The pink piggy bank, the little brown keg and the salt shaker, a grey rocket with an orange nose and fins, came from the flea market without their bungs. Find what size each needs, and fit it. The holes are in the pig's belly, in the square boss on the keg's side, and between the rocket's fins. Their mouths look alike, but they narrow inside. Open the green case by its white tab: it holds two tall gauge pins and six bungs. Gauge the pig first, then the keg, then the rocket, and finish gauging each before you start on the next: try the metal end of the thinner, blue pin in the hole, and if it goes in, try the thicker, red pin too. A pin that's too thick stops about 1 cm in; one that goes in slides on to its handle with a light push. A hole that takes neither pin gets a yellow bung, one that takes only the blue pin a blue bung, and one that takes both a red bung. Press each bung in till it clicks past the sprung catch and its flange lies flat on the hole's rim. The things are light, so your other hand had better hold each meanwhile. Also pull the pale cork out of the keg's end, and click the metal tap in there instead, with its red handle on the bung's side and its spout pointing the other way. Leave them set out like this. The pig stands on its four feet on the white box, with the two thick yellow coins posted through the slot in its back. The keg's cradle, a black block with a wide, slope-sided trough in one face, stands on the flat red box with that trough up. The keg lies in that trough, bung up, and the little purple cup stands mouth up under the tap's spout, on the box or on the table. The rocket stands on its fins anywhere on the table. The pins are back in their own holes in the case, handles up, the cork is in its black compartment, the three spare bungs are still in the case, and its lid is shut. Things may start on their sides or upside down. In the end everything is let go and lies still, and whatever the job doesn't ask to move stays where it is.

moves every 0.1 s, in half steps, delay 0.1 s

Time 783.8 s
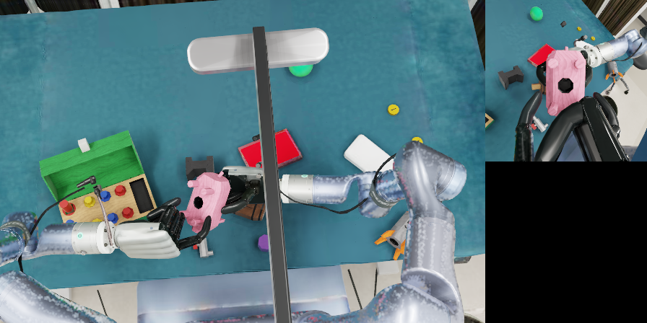C569 R486776332436441450425535555059e578729329 L474766325562563547577462448069e397722292

R475524509503518490490 L429498491474480513500
R479520510499516492490 L448500495485486510500
R479520512501514494490 L448506499487488509460
R470530515503516492490 L436510499483486508460
R466534515501516490490 L426512500483484510484
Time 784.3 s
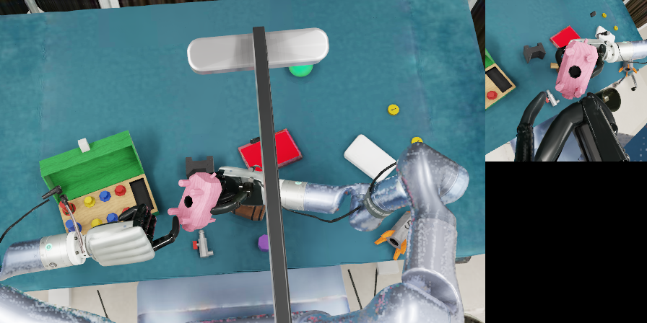C569 R481781334427448456434537565059e579731328 L460766323551576542586461467043e391711284

R466534517503514490490 L427518504483484510500
R466534519503514492490 L429524509483484510500
R466536519505514492490 L429526511485484510500
R479524512503510494490 L453516507491490507500
R481518512503508494490 L457522510491490507500
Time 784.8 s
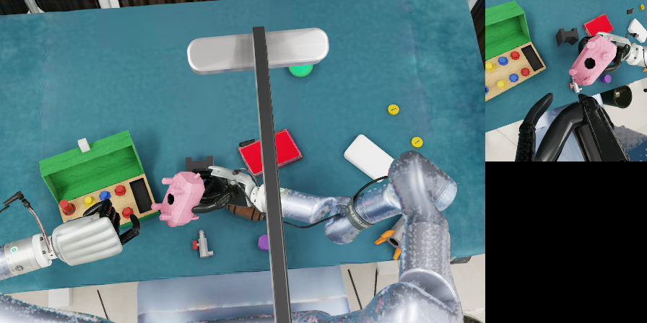C569 R472790338418456463445538574059e576737326 L443771324539585536592464484032e390707280

R476522516507508493490 L446532514487488509500
R474526515507510493490 L438540516485486508500
R483518510505506494490 L459526510491490505500
R485514508504506496490 L465530512491490507500
R485514510509506495490 L456542518487486509500
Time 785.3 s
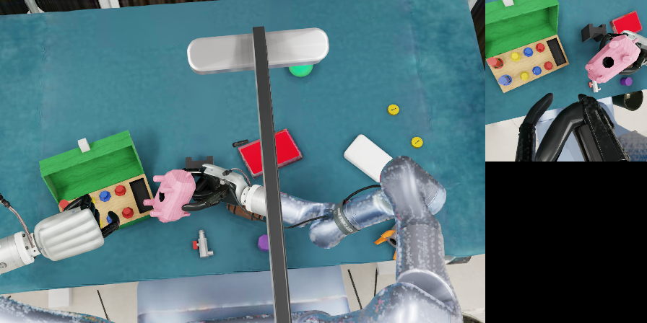C569 R468796341413464465453536580059e573741325 L432778327531590530595469497032e389709279

R483516510507508495490 L448550521485484508500
R487510509504506496490 L465534512491490505500
R494502501 L469536511491490507500
L462550514487484509500
L456558518485480510500
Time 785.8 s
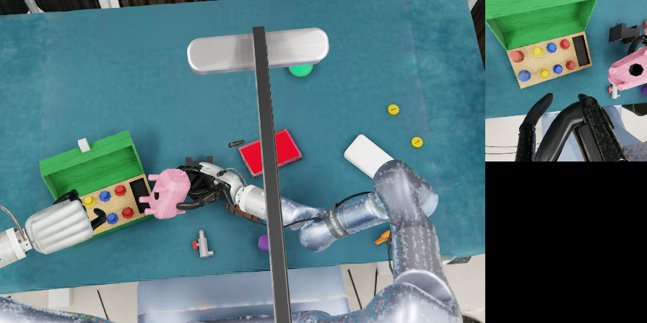C569 R465798343411468468457534584059e571743324 L422788330522595523596475511032e389713279

L473536509491488507500
L473538507491488507500
L465550506487482509500
L465550504487480511500
L474542501487482509500
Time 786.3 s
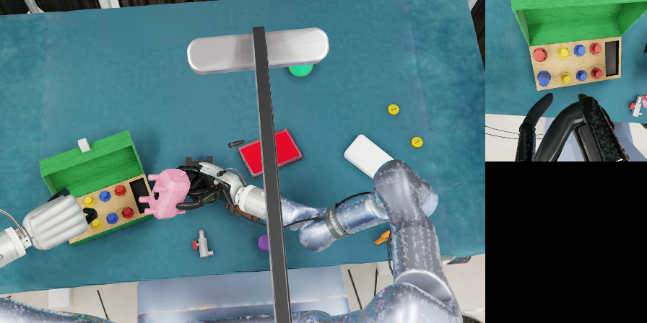C569 R465798343411468468457534584059e571743324 L414800333513598515595484527032e389716278

L476536499487482509500
L478528498489484507500
L480522498493488507500
L486514501495492506500
L488512499494490503500
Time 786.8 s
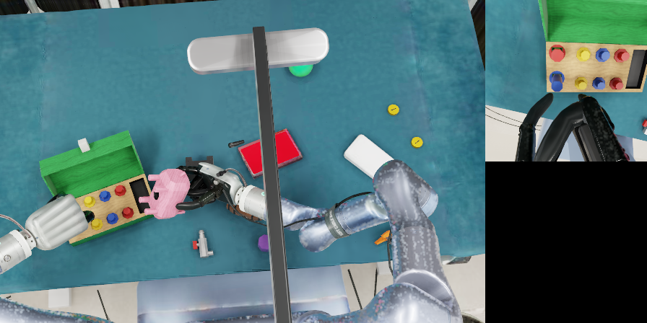C569 R465798343411468468457534584059e571743324 L410808332506600507591492540032e389714278

L490512501494490503500
L490514501493490505500
L492512501493488505500
L490512501493488505500
L490510503495490506500
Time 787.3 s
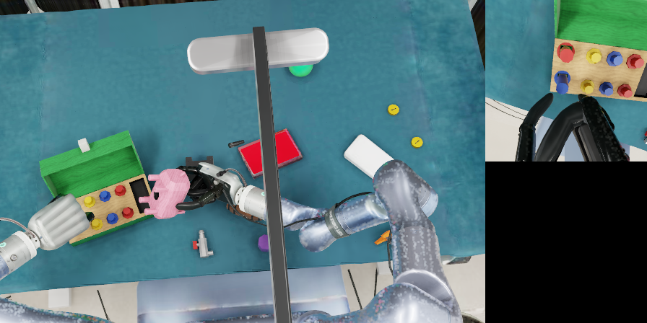C569 R465798343411468468457534584059e571743324 L408811331503600501587497549032e389712278

L494504503498496504500
L496500504
L496498504
L496500502
hold
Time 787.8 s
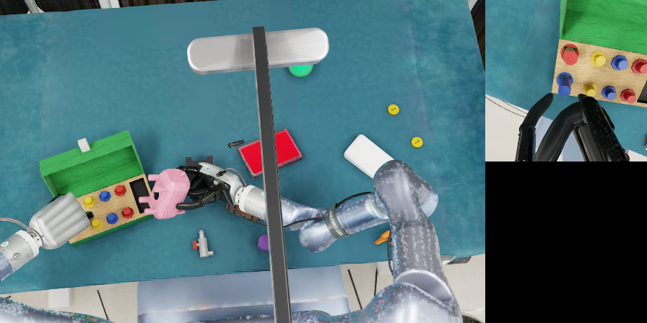C569 R465798343411468468457534584059e571743324 L407812332501600499585500552032e389711278

hold
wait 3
L500510500
L500520500
L500518498
L500516498
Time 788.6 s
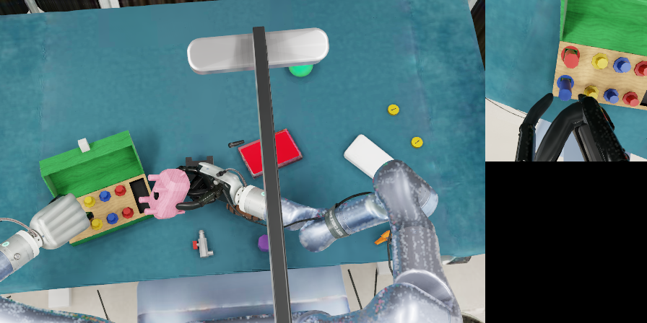C569 R465798343411468468457534584059e571743324 L407814332500600499586500552032e389713278

L500516500
L502516500
L500512498
L500512498
L500514500
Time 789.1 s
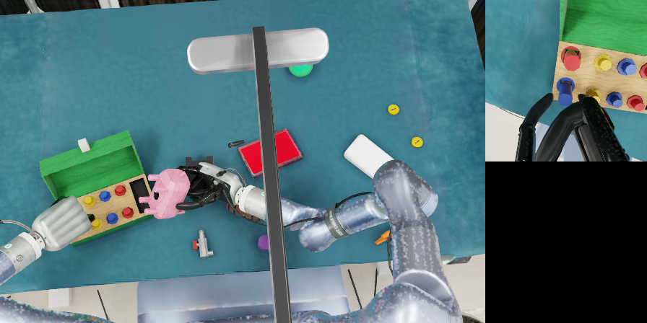C569 R465798343411468468457534584059e571743324 L407818332500600499586500552032e389716278

L500510500
L500504500500498500467
L500500500500498500467
L500500500500498500488
L500500500500500500488
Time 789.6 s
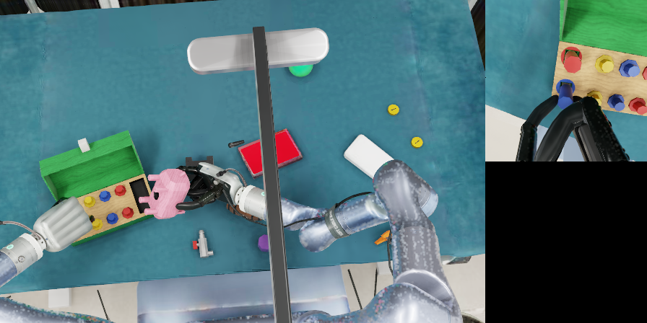C569 R465798343411468468457534584059e571743324 L407819332500600499585500552017e389717278

L500500500500500500488
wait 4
L500486500
L500470500
L498462502
L498462502
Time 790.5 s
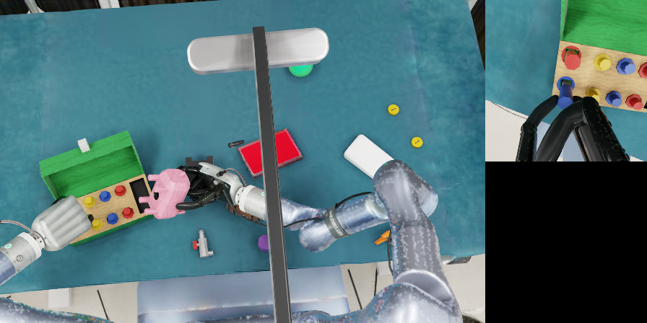C569 R465798343411468468457534584059e571743324 L407816332501600499585500552017e389715278

L506468501502498484490
L514472501501494468490
L530468503502492462490
L542458506502492462490
L551446509502492462490
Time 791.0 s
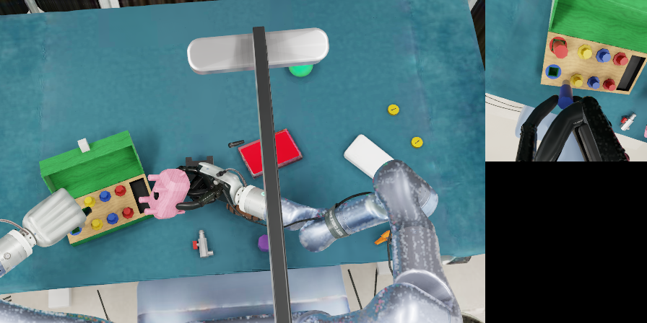C569 R465798343411468468457534584059e571743324 L412807332523597500580481556017e388714277

L557440510504492462490
L561436512504492460490
L559436512504490462490
L559442512506490462490
L557448510506490462490
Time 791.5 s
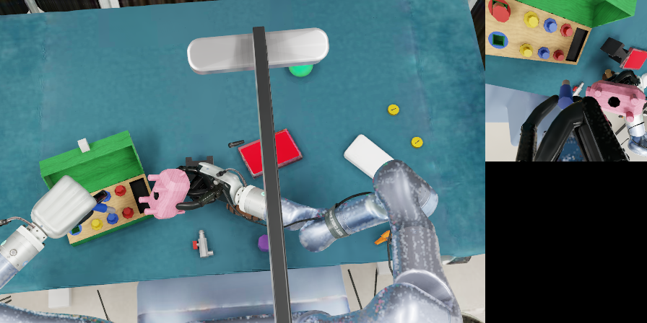C569 R465798343411468468457534584059e571743324 L427791335555583506564454561017e388715275

L552462507508492465490
L540476506507492471490
L530484503504494476490
L516490502503496486490
L514496501505496486490
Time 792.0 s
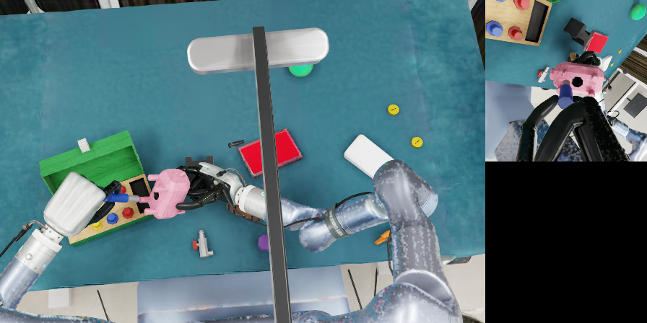C569 R465798343411468468457534584059e571743324 L438784337573566514546436562017e388722273

L518500504506496483490
L520502502506496481490
L514500503506496483490
L510500501503496488490
L508502503
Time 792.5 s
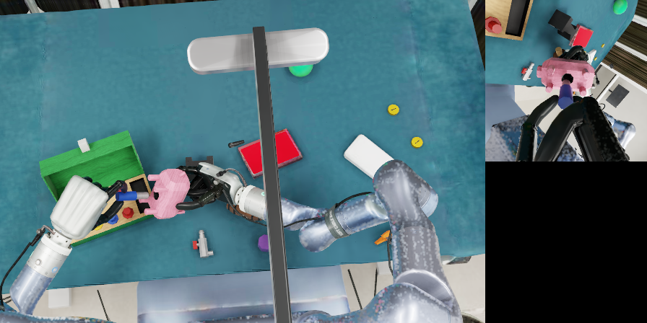C569 R465798343411468468457534584059e571743324 L442784337581555519535428560017e390731272

L510506503
L512506503
L508504503
hold
hold
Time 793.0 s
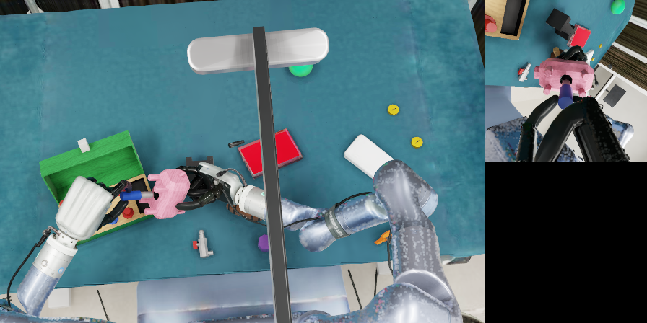C569 R465798343411468468457534584059e571743324 L443785338582554520533427560017e391734272

hold
L500500500499506488490
L500500500499512476490
L504502502502508484490
L510504505
L512504503
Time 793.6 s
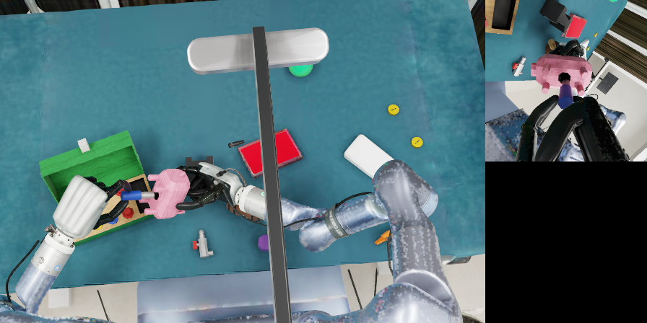C569 R465798343411468468457534584059e571743324 L444785338588545516528424559017e394739273

L512506503
L510506503
L510506501
L510506501
L512508501
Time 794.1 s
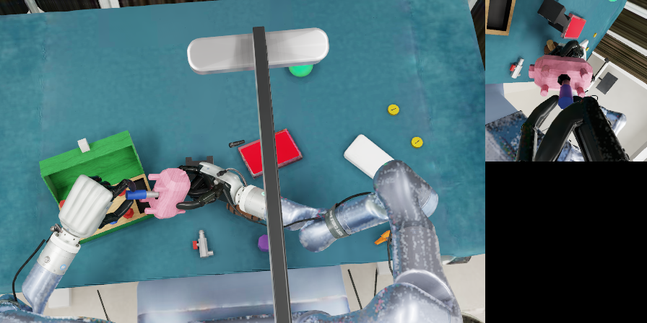C569 R465798343411468468458534584059e571743324 L446786339588544516527424559017e394741273

L514508501
R496498496 L500500500500500500490
R497496494 L500500500
R495496493
R496496496
R496496496
R496498496 L494496497
R496498496 L486492495
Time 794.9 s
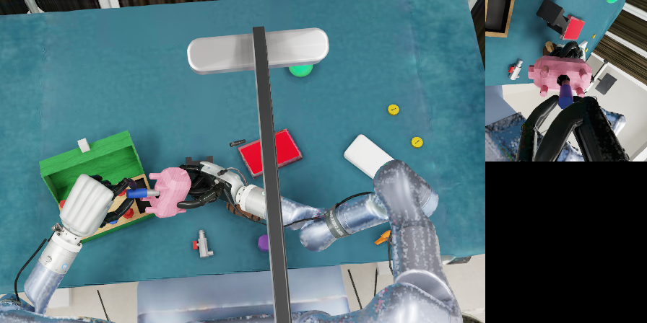C569 R466798343411468468458534584059e571743324 L446786339588544517527423558017e395741273

R498498498 L481488494
L481488494
L490494495
L500502498
L504504498
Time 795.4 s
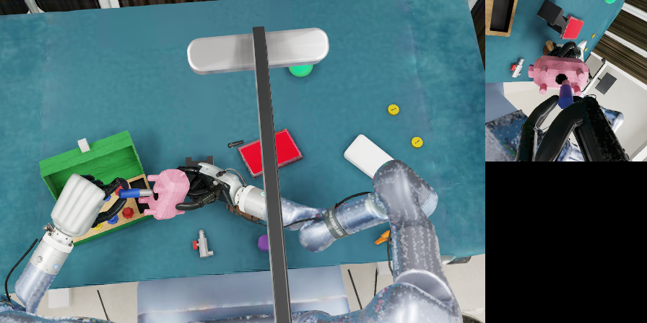C569 R465798343411468467457534584059e570743324 L443784339588544517527423558017e394739273

L506504499
L504502498
hold
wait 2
L500504496500500504490
L499506494499498508490
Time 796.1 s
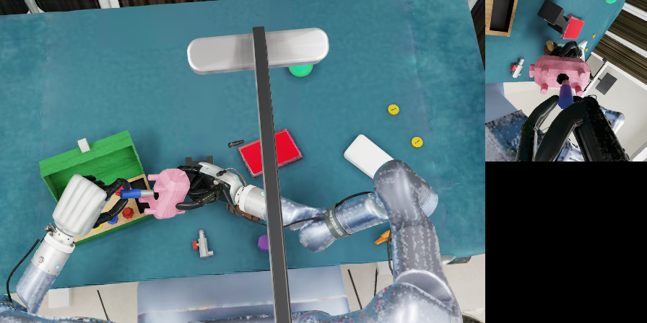C569 R465798343411468467457534584059e571743324 L443785338588545517527424558017e394739273

L500506496499498506490
L502506500
L508508503
L510508503
L508506503
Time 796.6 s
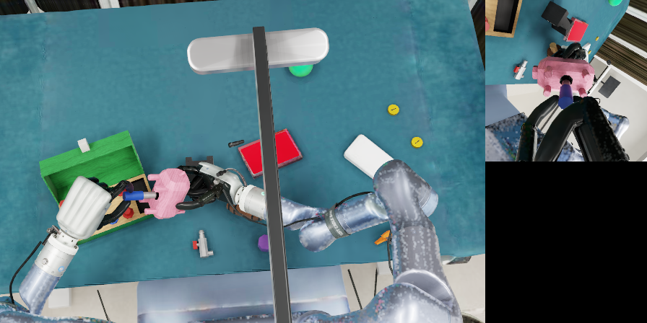C569 R465798343411468468457534584059e571743324 L445787338586547517529425559017e394739272

L508506503
L508506503
L508506505
L508506505
L508506505
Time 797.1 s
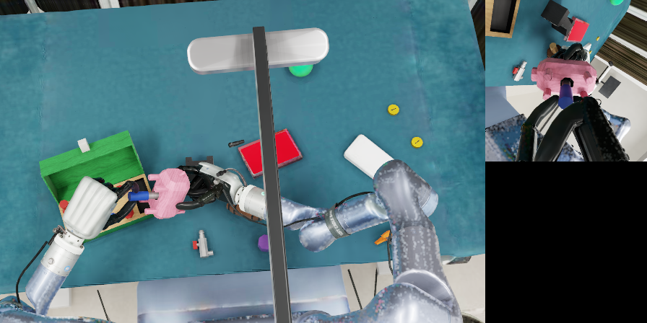C569 R465798343411468468457534584059e571743324 L447788339586547517529425559017e394741273

L508504503
L510506503
L512506503
L512506503
L510506503
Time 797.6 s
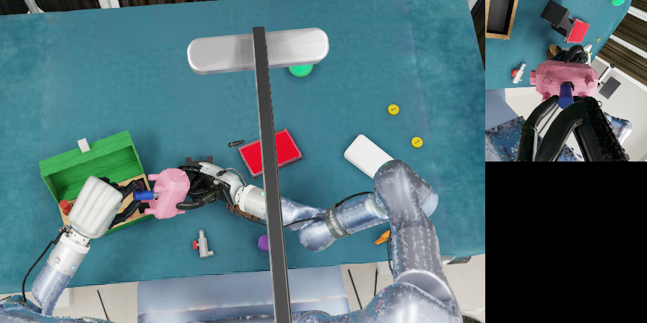C569 R465798343411468468457534584059e571743324 L449790339586547518529425559017e396742274

L510504503
L510504503
L508504503
L508506501
L506504501
